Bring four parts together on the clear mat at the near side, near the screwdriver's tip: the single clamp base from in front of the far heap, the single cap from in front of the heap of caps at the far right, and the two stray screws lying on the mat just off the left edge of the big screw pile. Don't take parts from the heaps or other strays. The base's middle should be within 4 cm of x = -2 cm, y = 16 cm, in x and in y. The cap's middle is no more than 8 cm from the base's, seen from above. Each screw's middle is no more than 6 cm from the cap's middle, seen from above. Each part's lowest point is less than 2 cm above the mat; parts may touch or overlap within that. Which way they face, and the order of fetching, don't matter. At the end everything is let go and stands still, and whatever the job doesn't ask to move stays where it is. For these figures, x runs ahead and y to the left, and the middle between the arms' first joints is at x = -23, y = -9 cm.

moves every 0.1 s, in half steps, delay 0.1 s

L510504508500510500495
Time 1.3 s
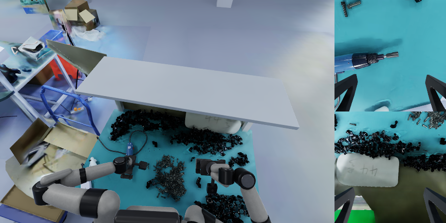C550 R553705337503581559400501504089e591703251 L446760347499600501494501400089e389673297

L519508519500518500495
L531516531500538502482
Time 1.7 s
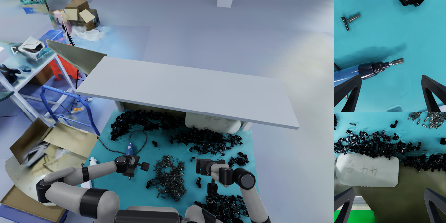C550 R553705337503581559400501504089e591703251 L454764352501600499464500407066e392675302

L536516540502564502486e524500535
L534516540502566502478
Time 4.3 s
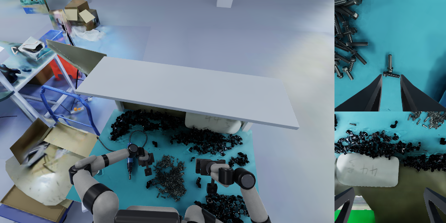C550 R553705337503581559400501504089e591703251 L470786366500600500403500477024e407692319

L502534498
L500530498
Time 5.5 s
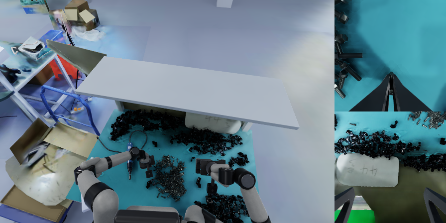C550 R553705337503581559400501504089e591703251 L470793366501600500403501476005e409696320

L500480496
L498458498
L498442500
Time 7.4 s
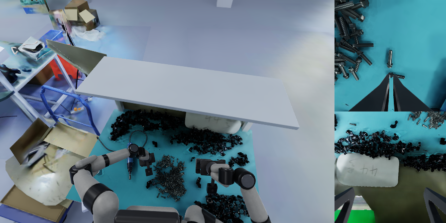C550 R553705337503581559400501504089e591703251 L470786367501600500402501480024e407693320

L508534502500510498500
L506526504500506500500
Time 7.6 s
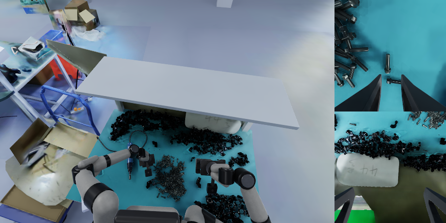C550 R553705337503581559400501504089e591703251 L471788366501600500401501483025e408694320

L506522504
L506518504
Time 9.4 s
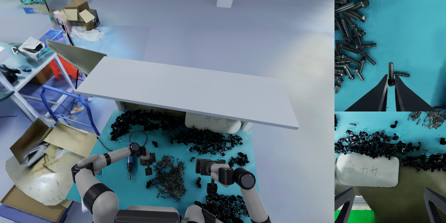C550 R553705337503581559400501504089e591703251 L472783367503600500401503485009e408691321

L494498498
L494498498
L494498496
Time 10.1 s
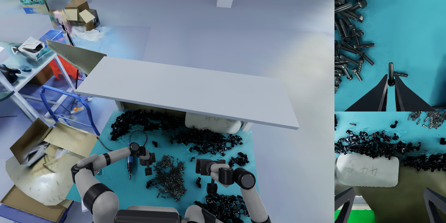C550 R553705337503581559400501504089e591703251 L472783367502600500401502485009e407691320

L491492488500496500491
L485486477500494500491
L460484448500476500491
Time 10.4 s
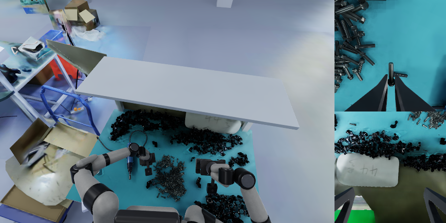C550 R553705337503581559400501504089e591703251 L471781364503600500402502483009e405689318

L441484427500458502492
L428492411500444502492
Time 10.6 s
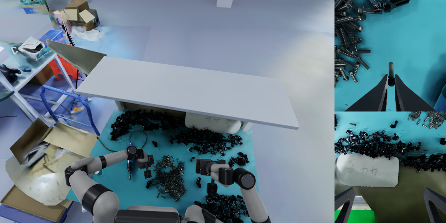C550 R553705337503581559400501504089e591703251 L465780355501600500407501464009e399684311

L426496413502438500492
L430508411502438498491
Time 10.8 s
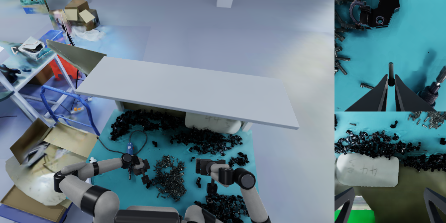C550 R553705337503581559400501504089e591703251 L458779346501600501417501444009e393680304

L430518409500442498491
L444538423500462500491
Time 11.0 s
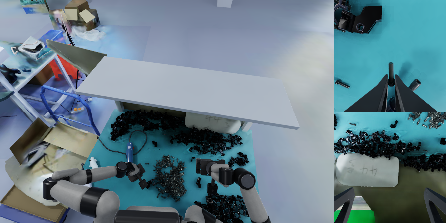C550 R553705337503581559400501504089e591703251 L452781339501600501426501432009e391678299

L459550442500482500491
L483548475
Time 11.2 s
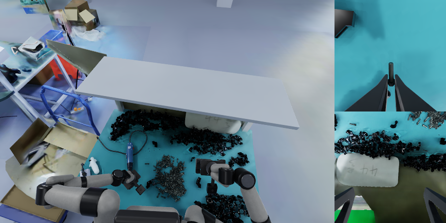C550 R553705337503581559400501504089e591703251 L448786331501600499432500427009e389679296

L492542492
L494532504
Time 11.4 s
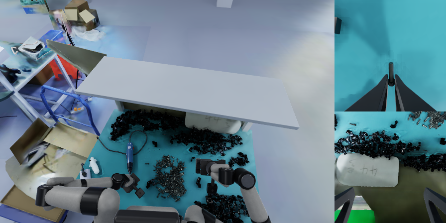C550 R553705337503581559400501504089e591703251 L446789331500600500433500426009e389680296

L506524504
L506512506504502498514
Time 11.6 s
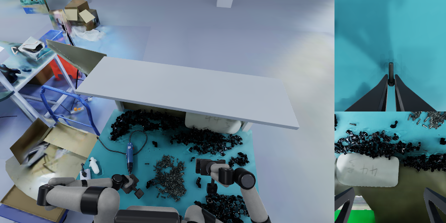C550 R553705337503581559400501504089e591703251 L447791330500600499433500426009e389682296

L504506506504502498512
L502502506504502498510
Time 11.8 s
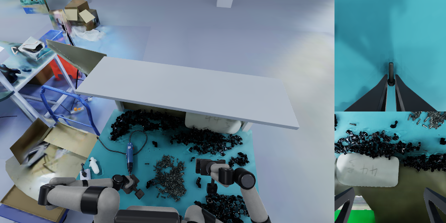C550 R553705337503581559400501504089e591703251 L447792331501600500433500426018e389682296

L502502506
L502502506
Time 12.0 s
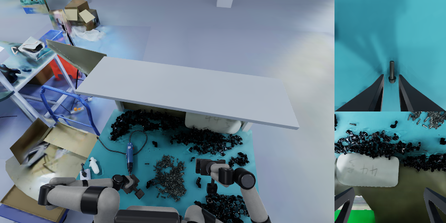C550 R553705337503581559400501504089e591703251 L447792331501600500433501426019e389682296

L502504506
L500504504
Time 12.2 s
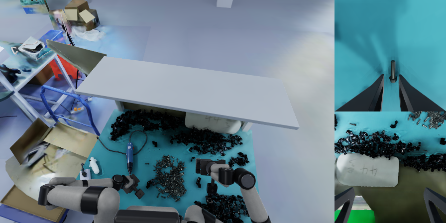C550 R553705337503581559400501504089e591703251 L447792331501600501432501426019e389682296

hold
hold
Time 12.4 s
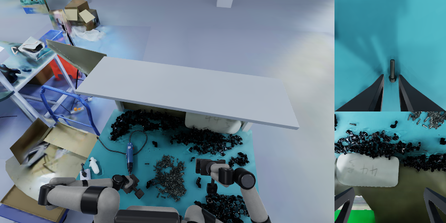C550 R553705337503581559400501504089e591703251 L447792331501600501432501426019e389682296

hold
hold
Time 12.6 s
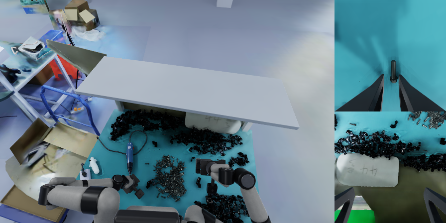C550 R553705337503581559400501504089e591703251 L447792331501600501432502427019e389682297

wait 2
L500480500
L500460500
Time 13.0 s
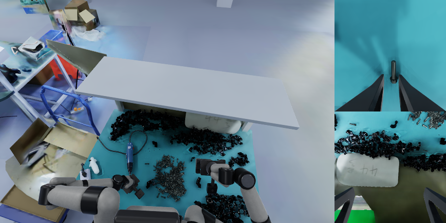C550 R553705337503581559400501504089e591703251 L448791331502600501432502427019e389681296

L509430520498492500500
L514416539498482502500
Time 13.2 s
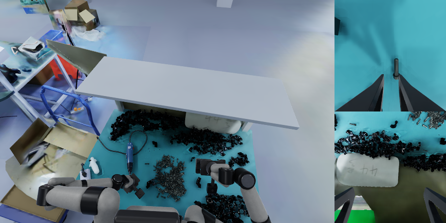C550 R553705337503581559400501504089e591703251 L449787331503600500433502426019e389679296

L538428580500462502500
L553448602498446502500
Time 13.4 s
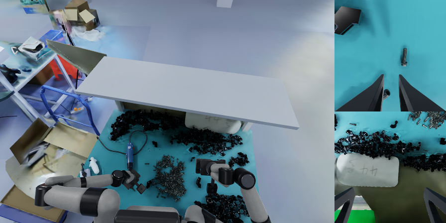C550 R553705337503581559400501504089e591703251 L452777343501600502447502415019e391679300

L571474609496440500507
L575494601494438498507
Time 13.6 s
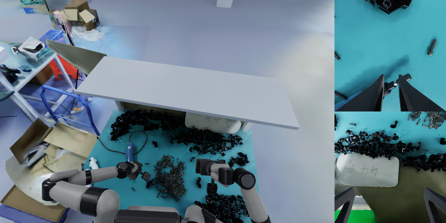C550 R553705337503581559400501504089e591703251 L458774356500600503467503405023e395685308

L575512595492444498505
L576518593494452496500
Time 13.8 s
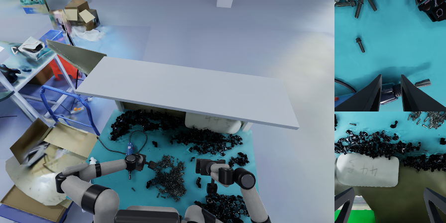C550 R553705337503581559400501504089e591703251 L462775364499600502482502402025e401691314

L557528557494472496500
L537534524494490498500
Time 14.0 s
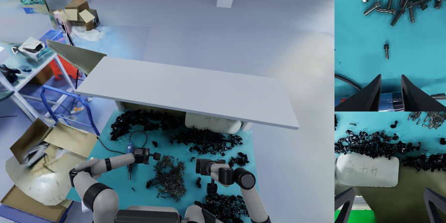C550 R553705337503581559400501504089e591703251 L469777373500600503495503400026e407697319

L514534499494498500500
L502530496
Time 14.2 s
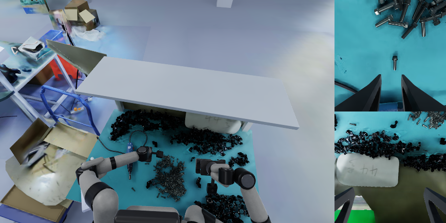C550 R553705337503581559400501504089e591703251 L470781374500600501496501400026e410700321

L504514496
L502506496
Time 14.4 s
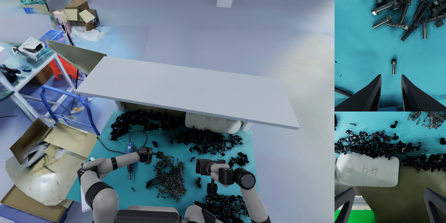C550 R553705337503581559400501504089e591703251 L470783373500600499496499400026e411701321

L500498500
hold
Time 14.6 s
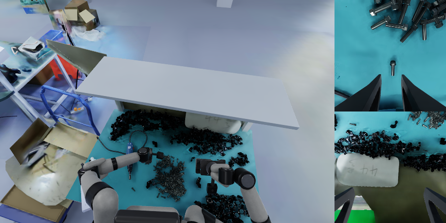C550 R553705337503581559400501504089e591703251 L470783373500600500495500400026e411701321

L496512498
L494526494
L494534494
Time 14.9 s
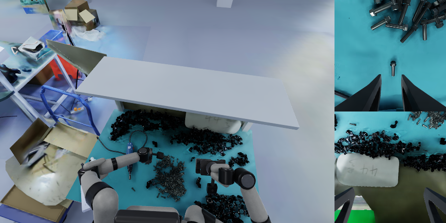C550 R553705337503581559400501504089e591703251 L469786372500600499495499400026e411703320

L496532494
L500526498
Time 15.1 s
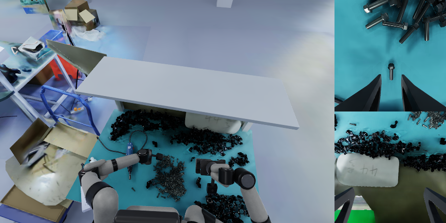C550 R553705337503581559400501504089e591703251 L469789372500600499496499400026e411704320

L502524500
L500520500
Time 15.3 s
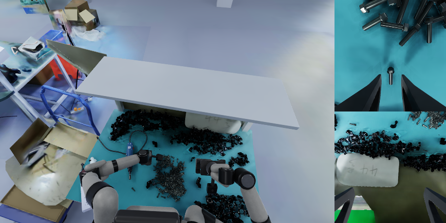C550 R553705337503581559400501504089e591703251 L469791372500600499495499400026e412705320

L502514500
L500508502
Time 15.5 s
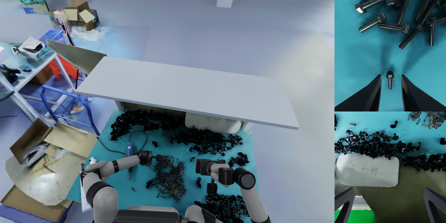C550 R553705337503581559400501504089e591703251 L469792372500600499495499400026e412706320

L500506502
L500502502500498500474
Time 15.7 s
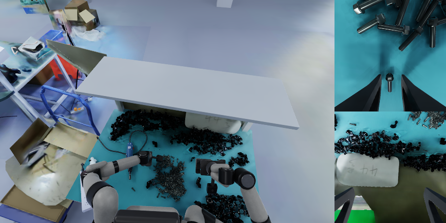C550 R553705337503581559400501504089e591703251 L469793372500600499495499400020e412707320

L500500502500498500474
L500500502500498500486
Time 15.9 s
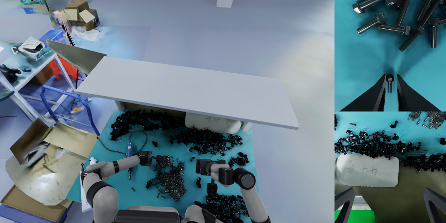C550 R553705337503581559400501504089e591703251 L469793372500600499495499400009e412707320

L498500500500498500491
L498500500500498500491
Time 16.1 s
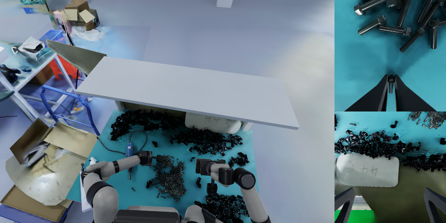C550 R553705337503581559400501504089e591703251 L469793372500600499496499400009e412707320

L500500500500500500491
L500478500
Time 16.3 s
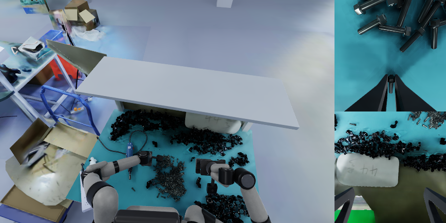C550 R553705337503581559400501504089e591703251 L469793372500600499496499400009e412707320

L500456500
L500440500
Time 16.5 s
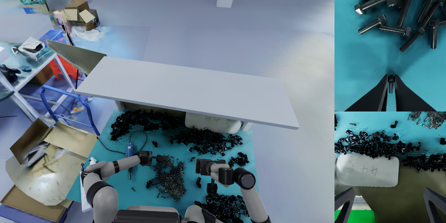C550 R553705337503581559400501504089e591703251 L470789372501600500496500400009e412705320

L496438500
L494464496
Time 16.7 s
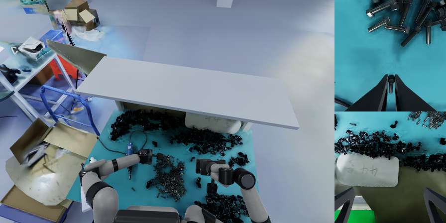C550 R553705337503581559400501504089e591703251 L470783373501600501496501400009e411702321

L496486496
L498498492
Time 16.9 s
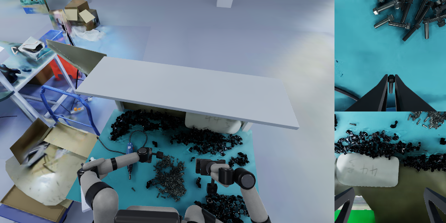C550 R553705337503581559400501504089e591703251 L470782374500600502496502400009e410701321

L498500490
L498500490
L498500490
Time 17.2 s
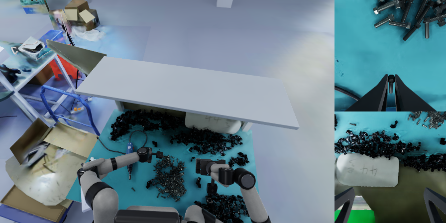C550 R553705337503581559400501504089e591703251 L470782373500600501496501400009e410701321

L500500494
hold
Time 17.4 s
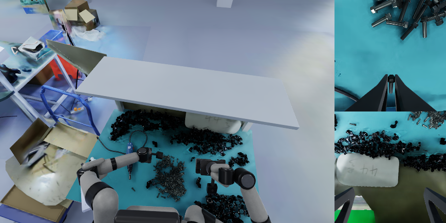C550 R553705337503581559400501504089e591703251 L469782373500600500496500400009e410701321

hold
hold
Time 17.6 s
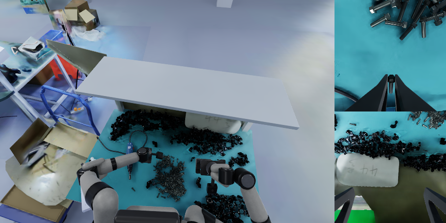C550 R553705337503581559400501504089e591703251 L469782372500600500496500400009e410700320

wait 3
L491494482
L482488467500502500491
L461486432500514500491
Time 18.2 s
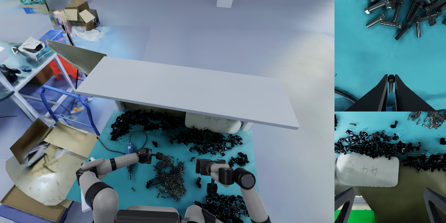C550 R553705337503581559400501504089e591703251 L468781366501600498493498400009e406699318

L444486409502524500491
L433490391502532502491
